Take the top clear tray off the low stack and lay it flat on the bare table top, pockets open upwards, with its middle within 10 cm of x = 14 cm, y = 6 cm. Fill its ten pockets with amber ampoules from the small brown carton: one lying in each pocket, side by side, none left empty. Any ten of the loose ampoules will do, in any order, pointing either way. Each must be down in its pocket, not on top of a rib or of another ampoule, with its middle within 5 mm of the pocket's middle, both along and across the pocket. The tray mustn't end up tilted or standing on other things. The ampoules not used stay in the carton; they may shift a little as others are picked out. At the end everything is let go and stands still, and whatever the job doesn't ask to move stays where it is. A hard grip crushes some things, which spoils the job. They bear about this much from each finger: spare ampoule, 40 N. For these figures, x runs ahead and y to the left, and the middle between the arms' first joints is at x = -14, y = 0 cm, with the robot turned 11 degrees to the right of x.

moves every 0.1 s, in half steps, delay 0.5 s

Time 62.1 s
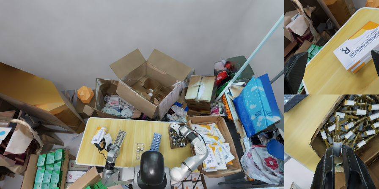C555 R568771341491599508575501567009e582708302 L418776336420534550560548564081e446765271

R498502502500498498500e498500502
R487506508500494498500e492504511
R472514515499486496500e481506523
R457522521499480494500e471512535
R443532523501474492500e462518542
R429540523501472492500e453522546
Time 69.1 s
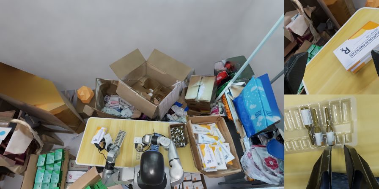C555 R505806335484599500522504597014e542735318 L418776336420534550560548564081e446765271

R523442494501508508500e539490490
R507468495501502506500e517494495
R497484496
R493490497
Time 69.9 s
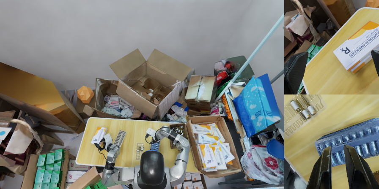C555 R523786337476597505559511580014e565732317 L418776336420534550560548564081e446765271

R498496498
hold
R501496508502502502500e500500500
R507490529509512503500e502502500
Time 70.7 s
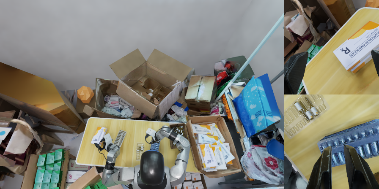C555 R522785337474596504559512580014e565732316 L418776336420534550560548564081e446765271

R599464600519580505500e517512489
R621470584515586504500e518512489
R637480561507588503500e518514487
R641492534498588502500e518512487
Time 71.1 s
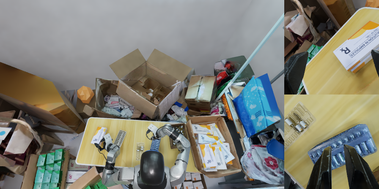C555 R525781347473595518572507569014e566733316 L418776336420534550560548564081e446765271

R639506506488582502500e516512487
R627516484482574503500e516510487
R608522467478564503500e513510490
R587524460478552501500e513510490
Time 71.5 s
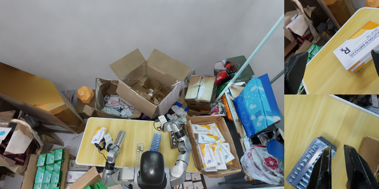C555 R543777363486591538596503528014e569735314 L418776336420534550560548564081e446765271

R561520464482538501500e509506493
R537514476488522500500e505504495
R518506487494510499500e504500497
R509500494
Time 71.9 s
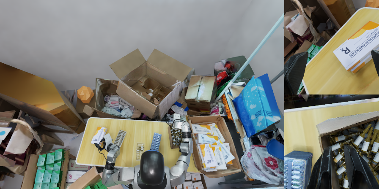C555 R566778364504594534598504479014e572737312 L418776336420534550560548564081e446765271

R506500497
R504500499
R504500499
R504500499
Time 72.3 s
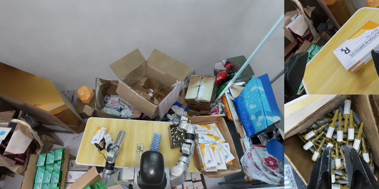C555 R576781358508597523591503458014e574739310 L418776336420534550560548564081e446765271

hold
hold
hold
hold
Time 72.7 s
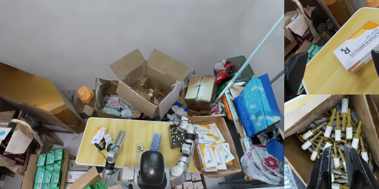C555 R576781358508597522590502457014e574739310 L418776336420534550560548564081e446765271

hold
R502510502
R503522504
R507532505
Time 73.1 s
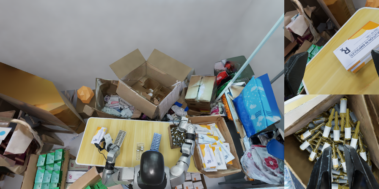C555 R576782358509597521590501457014e574738310 L418776336420534550560548564081e446765271

R511536502
R509532503
R507530503
R507532503
R502528502
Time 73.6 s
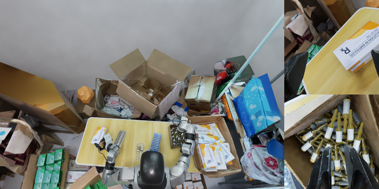C555 R576783358508597522591502458014e574738310 L418776336420534550560548564081e446765271

R502524502
R500516500
R502514498
R500508500500500500495
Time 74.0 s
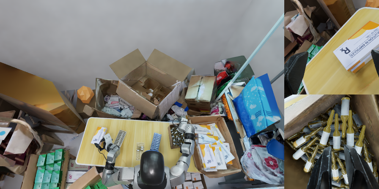C555 R577789359508597522590502457014e573738311 L418776336420534550560548564081e446765271

R502508498498500498495
R499506496498500498493
R499506494498500498494
R499506496498500500495
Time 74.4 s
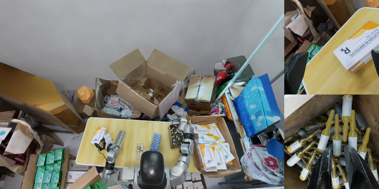C555 R577792359509597522590502457014e573739311 L418776336420534550560548564081e446765271

R497506496498500500495
R499508494498500500495
R499494496498500498504
R499482496
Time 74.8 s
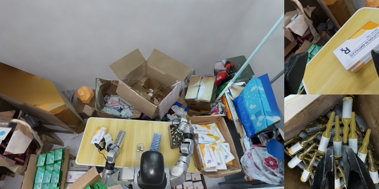C555 R578792360509597523590502457009e573739311 L418776336420534550560548564081e446765271

R499476496
R497466505
R501460506
R501456508
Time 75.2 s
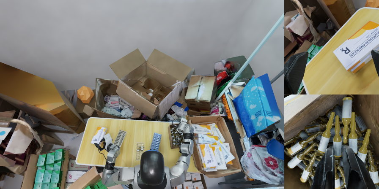C555 R578792360510597523590501457009e573739311 L418776336420534550560548564081e446765271

R500454510505498503500
R500454510
R501466506
R503470508505502503500
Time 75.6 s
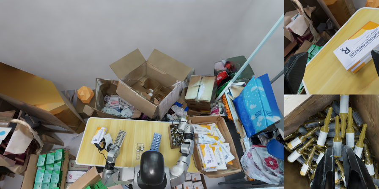C555 R578790358510597520590499457009e573738311 L418776336420534550560548564081e446765271

R506466513507502503500
R509460517507502505500
R511462517507500503500
R514466512
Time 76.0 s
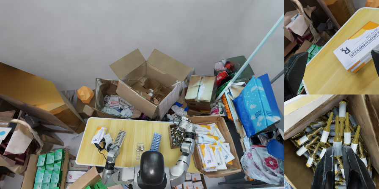C555 R578784359509597521590500457009e573735312 L418776336420534550560548564081e446765271

R511476508502500500500
R511486502
R510496498
R506494501
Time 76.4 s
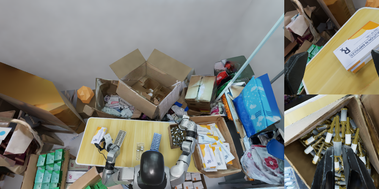C555 R578778361507597524590504457009e573731313 L418776336420534550560548564081e446765271

R505492503
R505492503
R505494503
R502496502
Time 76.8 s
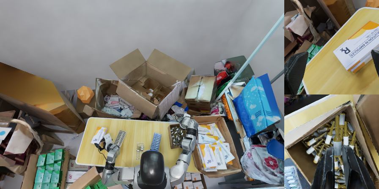C555 R579775362506597524590505457009e572726314 L418776336420534550560548564081e446765271

hold
hold
hold
hold
R495500505e498500500
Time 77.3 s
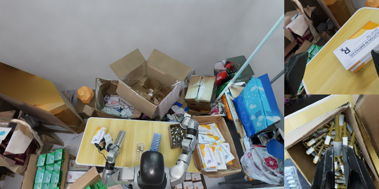C555 R580775362506597525590505457009e572725314 L418776336420534550560548564081e446765271

R488502512504492497500e494502503
R478502526508484489500e487506506
R460504541514470484500e481512509
R437506550516458483500e472512513
R417508554517446479500e464512516
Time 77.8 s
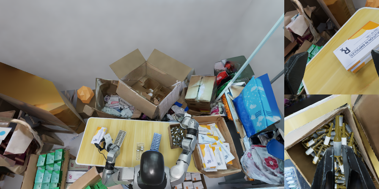C555 R580775363506597525590505457009e572725314 L418776336420534550560548564081e446765271

R397508553521436476500e462514514
R369512545521424478500e459516513
R344522527517412481500e455516511
R328534501512402484500e453516509
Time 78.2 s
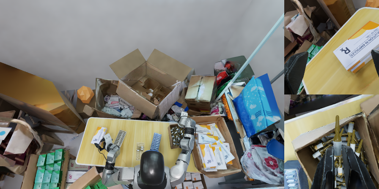C555 R574775367507595531595503469009e570727315 L418776336420534550560548564081e446765271

R323542471506396485500e453514508
R326550438500392486500e454514505
R342558408492394487500e456514503
R364564384486398486500e458514501
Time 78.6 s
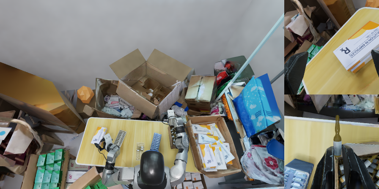C555 R553778375501590543599495510009e562729318 L418776336420534550560548564081e446765271

R395562375482406487500e460512500
R426556378480416487500e467510499
R452546390482430487500e471508498
R472534413486446490500e477506498
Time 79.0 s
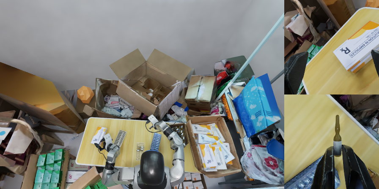C555 R522787368480591537573489567009e554732319 L418776336420534550560548564081e446765271

R486518448491466493500e488504498
R491506479498484498500e492502499
R492498499
R493496505
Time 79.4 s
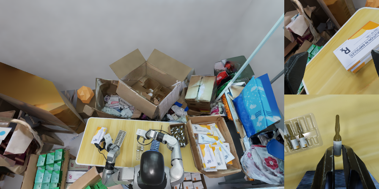C555 R504798345473596510525497597009e548735319 L418776336420534550560548564081e446765271

R493496507
R493496507
R493496507
R493496507
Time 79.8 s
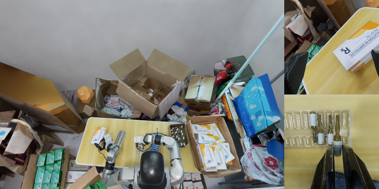C555 R502801335476597499505503600009e546735319 L418776336420534550560548564081e446765271

R495496507
R497498505
hold
hold
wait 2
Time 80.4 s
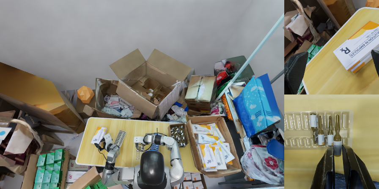C555 R502801335476597499505502600009e546735319 L418776336420534550560548564081e446765271

R500506500
R500510500
R500514498
R503518495
R503520495
R504518497
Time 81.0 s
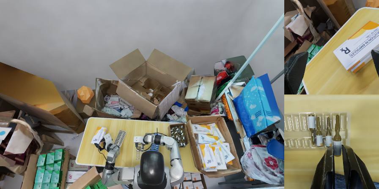C555 R501801336475597500505501600009e545736319 L418776336420534550560548564081e446765271

R504516497
R505516495
R505518495
R503518495
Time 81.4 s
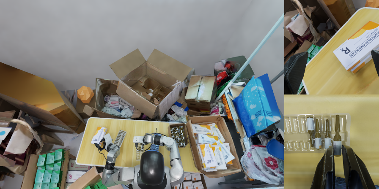C555 R501802336475597501505501600009e545736318 L418776336420534550560548564081e446765271

R503516495
R505514495
R505516495
R503516493
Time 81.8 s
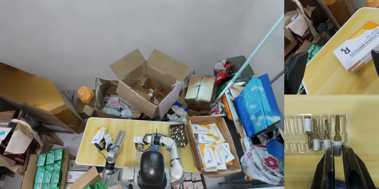C555 R501804336475597501505500600009e544737318 L418776336420534550560548564081e446765271

R503514493
R505512495
R505510495
R505508493498500498514
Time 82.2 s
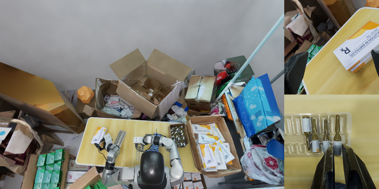C555 R501806337475597501505500600009e544739318 L418776336420534550560548564081e446765271

R505508493498500498505
R505508493
R503506495
R502502498
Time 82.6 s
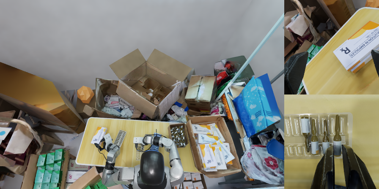C555 R501807337475597501505500600009e543739317 L418776336420534550560548564081e446765271

hold
hold
hold
hold
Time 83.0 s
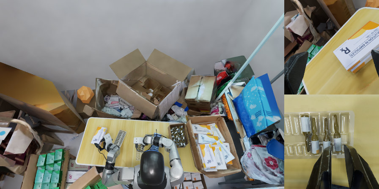C555 R501808336475597501505501600014e544740317 L418776336420534550560548564081e446765271

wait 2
R507490505e507492503
R523462515500508498500e518472511
R540420524499514494500e535440517
R552380522497518494500e545412517
R558358507495516495500e554396510
R558352483495512495500e556392495
R555362463495508493500e552400484
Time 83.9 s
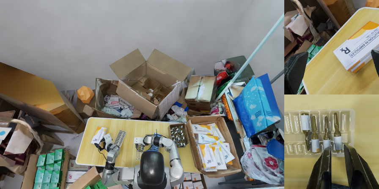C555 R502807337476597500506501600014e545738318 L418776336420534550560548564081e446765271

R545388454495504493500e541420477
R531428463495502495500e527448481
R513466478e513476490
R500488490
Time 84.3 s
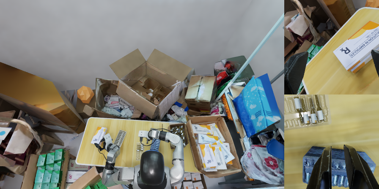C555 R514786342481598505517499599014e553724320 L418776336420534550560548564081e446765271

R498492498
R498492502
R498492502
R497492505
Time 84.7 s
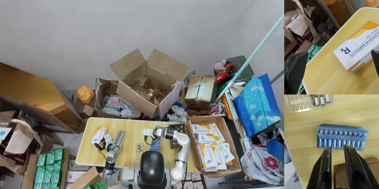C555 R522769337486599503519500598014e560710317 L418776336420534550560548564081e446765271

R496494503
R498496502
hold
hold
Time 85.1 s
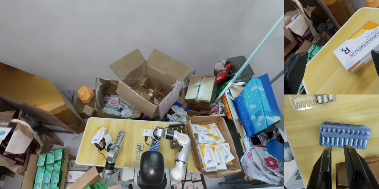C555 R522768335486599502519501598014e560710317 L418776336420534550560548564081e446765271

R513502508500510500500e508502499
R550512522494536501500e529508493
R603526534486572504500e556518483
R655542534478604503500e577524472
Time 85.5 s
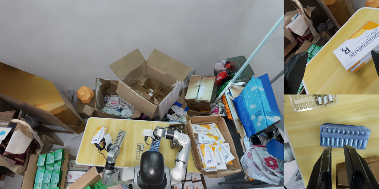C555 R522768335485599502519501598014e561710317 L418776336420534550560548564081e446765271

R691550516474624500500e583526459
R705550490473628498500e577524449
R697544463475620496500e568520445
R664532450481598495500e553514449
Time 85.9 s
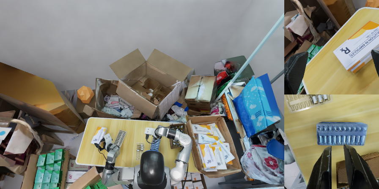C555 R527768338484599504533502595014e564710315 L418776336420534550560548564081e446765271

R605522457485564496500e531508467
R549512476492530499500e514504486
R514508488494510499500
R504508489
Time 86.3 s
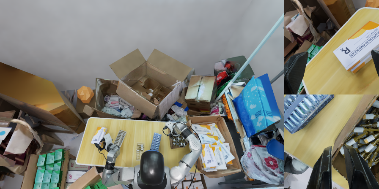C555 R561776341486599502588511546014e578714308 L418776336420534550560548564081e446765271

R504508489
R501508492
R503508491
R501506494
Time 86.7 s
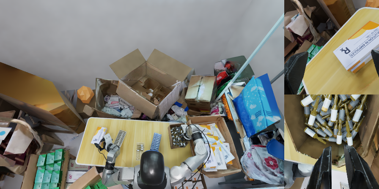C555 R578778336489599500599511510014e584715302 L418776336420534550560548564081e446765271

R499504496
hold
hold
hold
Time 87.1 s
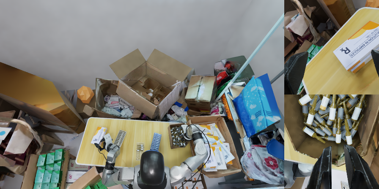C555 R579778335489599500599511509014e584715302 L418776336420534550560548564081e446765271

R500512500
R500524500
R500530502502502500500
R501532504
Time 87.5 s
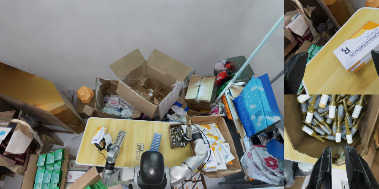C555 R579779335489599499599511509014e584716302 L418776336420534550560548564081e446765271

R499532504
R497526505
R501526504
R501528504
R503522504
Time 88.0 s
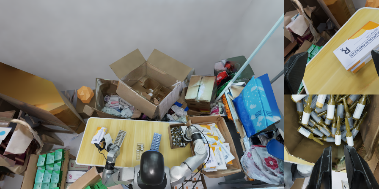C555 R579783334489599498599511508014e585718303 L418776336420534550560548564081e446765271

R503516506e504524497
R505516503e504524497
R505510505
R503504506
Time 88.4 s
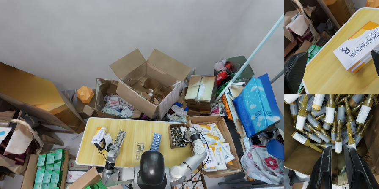C555 R578789334489599498599511508014e585721303 L418776336420534550560548564081e446765271

R503504504502500500495
R502504502502500500495
R502504500500500500494
R500504500500500500494
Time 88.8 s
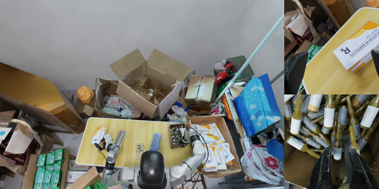C555 R578792334488599498599512507014e585724303 L418776336420534550560548564081e446765271

R502504500500500500495
R502504500500500498495
R500504500500500498495
R500492500500500500504
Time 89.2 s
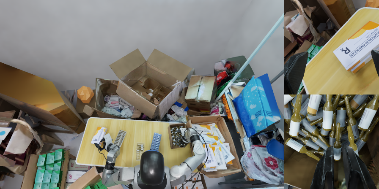C555 R578792335488599499599512507009e585725303 L418776336420534550560548564081e446765271

R500480500
R500474498
R500466502
R497462509502498500500
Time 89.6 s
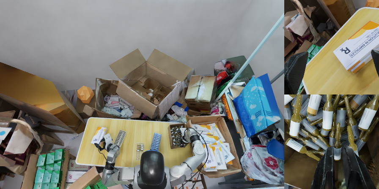C555 R578792335488599499599512507009e585725303 L418776336420534550560548564081e446765271

R498460511
R498458511502498502500
R500460510
R502460510
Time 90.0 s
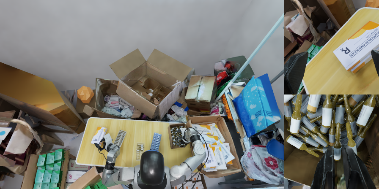C555 R579791334489599498599511507009e585724303 L418776336420534550560548564081e446765271

R503472506
R502472510504498499500
R501470516506496501500
R499464522506496501500
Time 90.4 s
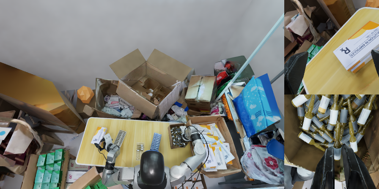C555 R578785336488599499599512509009e584721303 L418776336420534550560548564081e446765271

R499466522504496499500
R501468520504496499500
R501468518
R504476514
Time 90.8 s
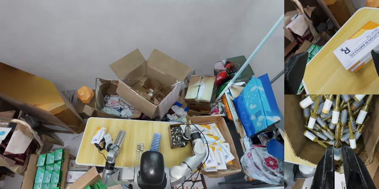C555 R577780337487599499599513510009e584719304 L418776336420534550560548564081e446765271

R502476514502498498500
R503472516504496499500
R501468520506496499500e481470509
R501468522506496499500e479470509
